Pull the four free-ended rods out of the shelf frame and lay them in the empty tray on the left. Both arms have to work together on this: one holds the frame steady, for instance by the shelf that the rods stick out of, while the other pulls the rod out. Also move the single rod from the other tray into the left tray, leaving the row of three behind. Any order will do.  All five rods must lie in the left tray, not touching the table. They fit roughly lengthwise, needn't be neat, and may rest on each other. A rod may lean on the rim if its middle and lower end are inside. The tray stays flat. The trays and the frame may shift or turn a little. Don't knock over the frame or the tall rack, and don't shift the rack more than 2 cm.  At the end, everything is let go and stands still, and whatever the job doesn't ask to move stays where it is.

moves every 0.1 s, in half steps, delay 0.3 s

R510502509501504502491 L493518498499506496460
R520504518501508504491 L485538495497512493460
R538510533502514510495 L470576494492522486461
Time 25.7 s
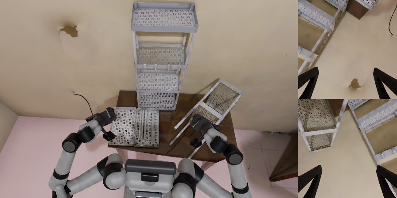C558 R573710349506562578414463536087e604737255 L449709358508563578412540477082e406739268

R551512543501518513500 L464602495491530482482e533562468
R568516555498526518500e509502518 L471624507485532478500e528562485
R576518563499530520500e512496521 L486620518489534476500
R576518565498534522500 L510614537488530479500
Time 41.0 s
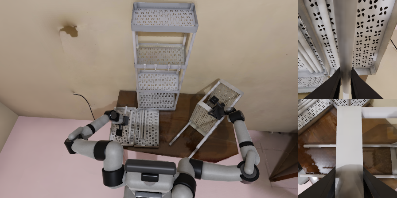C558 R609770392458582539570501572034e615716286 L449824396499596528400497506015e414729322

L510566503
L505542509
L502528510
L503512507
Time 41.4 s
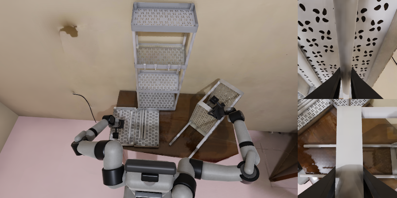C558 R609770392458582539570501572034e615716286 L447839396499596527400498505015e418737323

L502504506
L500498506
L498498507
L498498507
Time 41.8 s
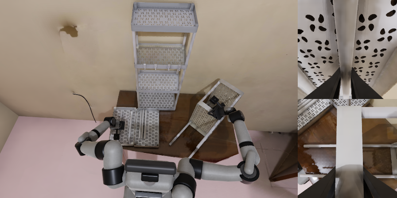C558 R609770392458582539570501572034e615716286 L447843396500596527400498505015e420740324

L498498507
L498500505
hold
hold
hold
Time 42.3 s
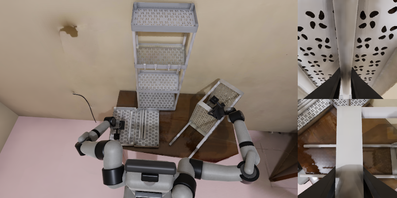C558 R609770392459582539570501572034e615716286 L447842397499596528400498504015e420740324

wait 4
L500498500500500500522
L500496500500500500522
L500476500500500500517
L500456500
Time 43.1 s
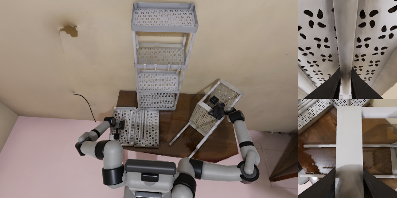C558 R609770392459582540570501572034e615716286 L447843397500596528400498504026e420740323

L513422495499502503500
L522398491499504503500
L554394486500510500500
L569402480501514502500
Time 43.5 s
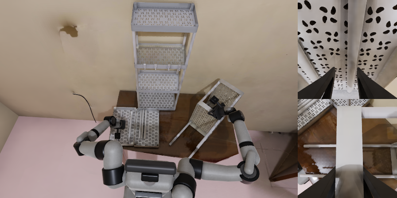C558 R609770393459582540570501572034e615716286 L451833396502596528400501505035e417734323

L589418468500516500500
L595424468500516500500
L597430469500516500500
L604434471501516497500
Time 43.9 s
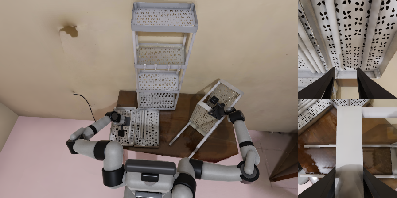C558 R609770393459582540570501572034e615716286 L468814392506596528401503514035e414726323

L616438467501518497500
L619440463499518498500
L618438466500518496500
L616436468500518496500
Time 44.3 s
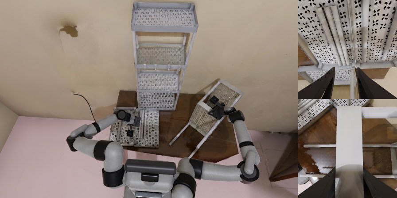C558 R609770393459582540570501572034e615716286 L490802385511596527403504524035e418724327

L616438467501518497500
L618438466501520497500
L621438463500520496500
L617438464500518496500
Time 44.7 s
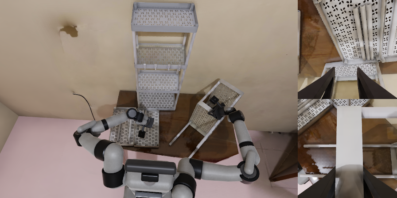C558 R609770393459582540570501572034e615716286 L510792380516595525406507533035e425724333

L612440464499518498500
L614440463499518498500
L614438463501518497500
L613440459499518498500
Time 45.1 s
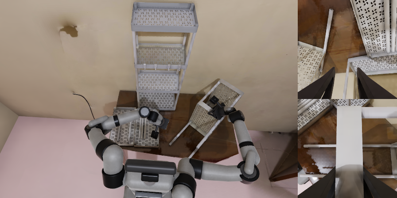C558 R609770393459582540570501572034e615716286 L537778372524595521412512545035e440724342

L613440459499518498500
L615440460499520498500
L617444458499520496500
L617446458500520496500
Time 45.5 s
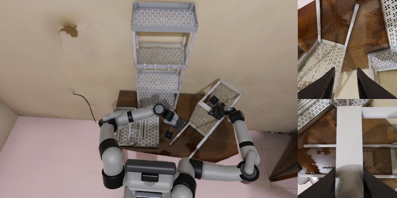C558 R609770393459582540570501572034e615716286 L560767365529594517418515555035e459721348

L617460453501520497500e611460494
L617472453499520498500e616462484
L599502458499518498500
L580526463499514498500
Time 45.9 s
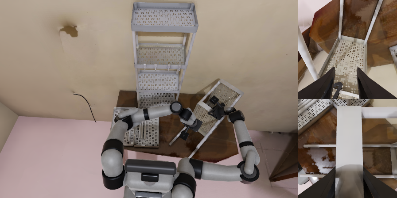C558 R609770393459582540570501572034e615716286 L581759359533594513424518562035e477718348

L546544474500508500500
L521552483
L511542489
L506532493
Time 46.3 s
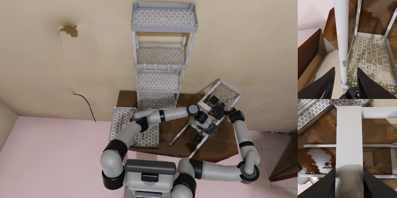C558 R609770393459582540570501572034e615716286 L598762353535593509430520568035e494715345

L504514494
L500506496
L499504498
L499504498
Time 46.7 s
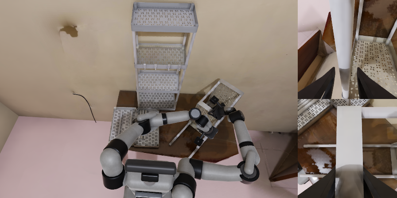C558 R609770393459582540570501572034e615716286 L599769352535593509430520568035e496717343

L499504496
L499504496
hold
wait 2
L498500501500500500472
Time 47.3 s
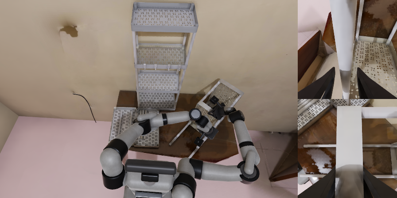C558 R609770393459582540570501572034e615716286 L599769352535593509430519569035e496717343

L498500501500500500472
L500500500500500500485
L499498498500502500493
L500500500500500500493
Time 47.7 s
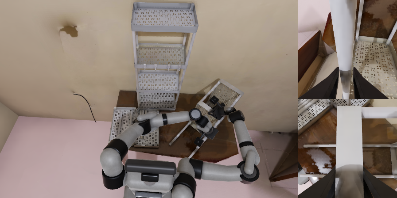C558 R609770393459582540570501572034e615716286 L599769352535593509430519569015e496717343

L500500500500500500493
L492500490
L483500483
L477498473
L471500470
L464502467
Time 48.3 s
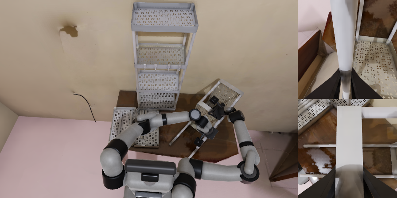C558 R609770393458582539570501572034e615716286 L598769351535593510430519568015e494718344

L454506470
L418522493500492504490
L390534510500486504490
L372546534500480506490
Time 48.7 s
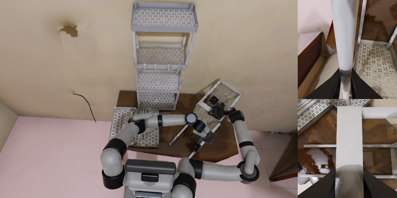C558 R609770393458582539570501572034e615716286 L592768343536593508432520570014e485721346

L365552545503478507490
L365552556503478507490
L367552555502480506490
L370552558502478506490
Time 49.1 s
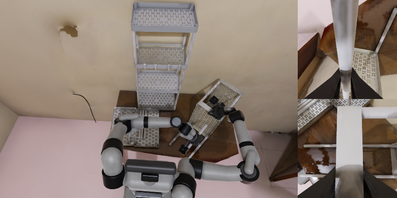C558 R609770393458582539570501572034e615716286 L566775346533594513424519562015e462725346

L371550556500478506490
L374550557500478506490
L372548557502480506490
L373546559501480504490
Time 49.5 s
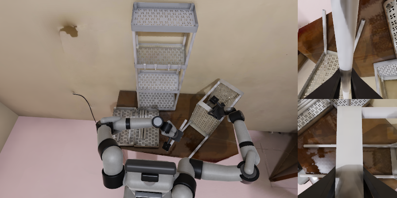C558 R609770393458582539570501572034e615716286 L541785357527594518415515551015e440725341

L372546557502480506490
L374548557503480507490
L376548556502480506490
L375550560502478506490
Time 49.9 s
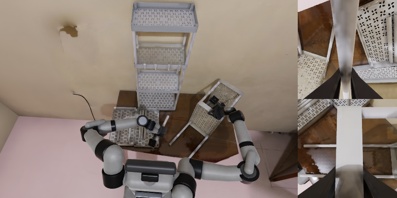C558 R609770393458582539570501572034e615716286 L516794368522595523409512539015e425722333

L369552561501478508490
L375552559501478508490
L375550560504480509490
L378556557503480507490
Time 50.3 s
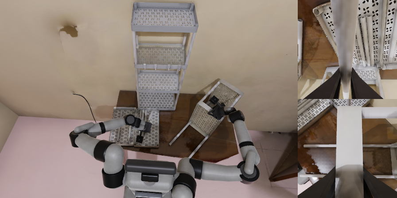C558 R609770393458582539570501572034e615716286 L495803378517595526404509528015e418720327

L380560555501480508490
L389574551501480508490
L398582547500482506490
L434594529499488503490
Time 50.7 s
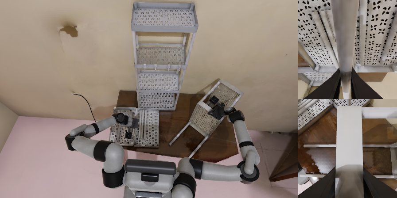C558 R609770393458582539570501572034e615716286 L471813390508595530401504514015e415721324

L464598518500494500490
L494584507
L505568502
L508542505
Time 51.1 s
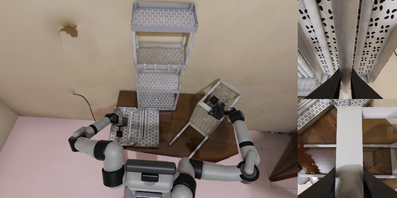C558 R609770393458582539570501572034e615716286 L454831397501595531400499504015e417729325

L505528509
L502514506e506520498
L500504506e500512496
hold
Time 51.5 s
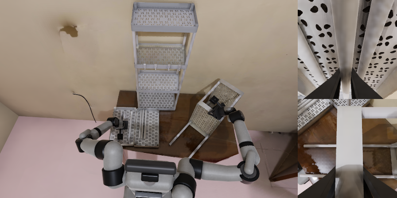C558 R609770393458582539570501572034e615716286 L454842397502595530400500504015e422737326

hold
hold
hold
hold
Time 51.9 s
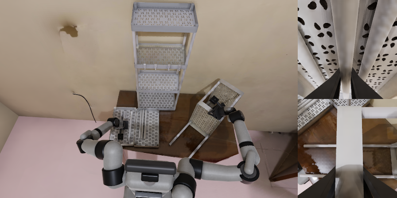C558 R609770393458582539570501572034e615716286 L454843397502595531400501504015e422738326

hold
L500498500500500500519
L500496500500500500519
L500474500500500500515
L502452499
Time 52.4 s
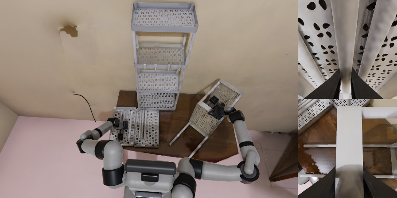C558 R609770393458582539570501572034e615716286 L454842397502595531400501504024e421737326

L515426494501502502500
L529410487501506502500
L571420468502512499500
L594440455502514499500
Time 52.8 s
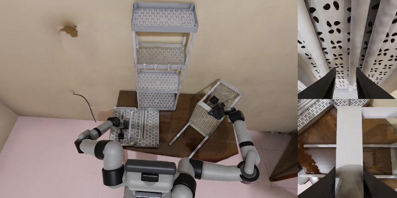C558 R609770393458582539570501572034e615716286 L457835396503595530400501505032e419734325

L613466442499516498500
L619480442501518497500
L627488447502518495500
L631492446500520494500
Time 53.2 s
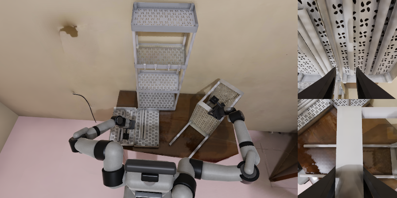C558 R609770393458582539570501572034e615716286 L478823385507595529401502517032e418729325

L631496444500520496500
L630498437500520496500
L635498433500520494500
L633498439502520495500
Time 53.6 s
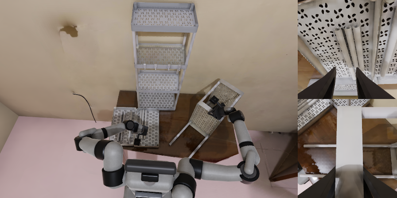C558 R609770393458582539570501572034e615716286 L500821376512595528404504529032e423734327

L633500439502522495500
L630502437500522496500
L630502436500522496500
L631500435500522494500
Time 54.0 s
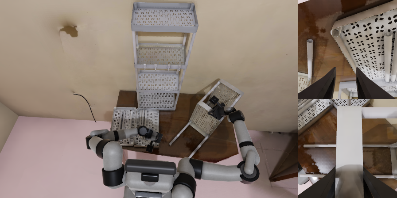C558 R609770393458582539570501572034e615716286 L529822362521594526411507544032e438745331

L631504433500522494500
L630508436500522496500
L630520436500524496500
L630528437500522494500
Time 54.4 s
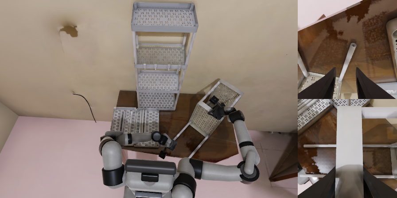C558 R609770393458582539570501572034e615716286 L552823351527593523418510556032e454752333

L609548448500518494500
L591560457500514494500
L556560474499508496500
L536552486
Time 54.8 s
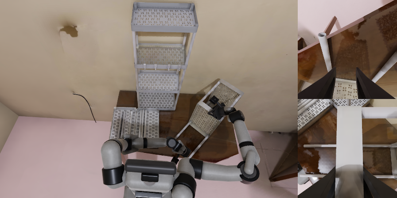C558 R609770393458582539570501572034e615716286 L577832340533592520428511568032e476757330

L522536496
L515526494
L511510496
L506504498
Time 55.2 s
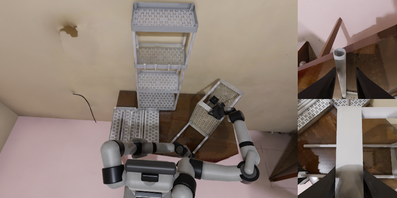C558 R609770393458582540570501572034e615716286 L582843338533593518429511570032e486758326

L506498498
L504498499
L504500499
hold
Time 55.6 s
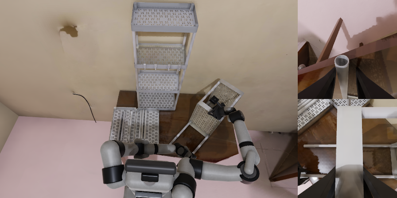C558 R609770393458582540570501572034e615716286 L583844337533593518429512570032e488759325

hold
hold
hold
L503500497500500500475
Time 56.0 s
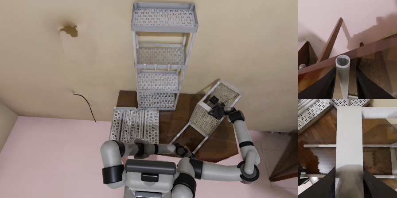C558 R609770393458582540570501572034e615716286 L583844337534592518429512570032e488759325

L504500494500500500475
L503500497500500500487
L502500499500500500493
L495500491500500500493
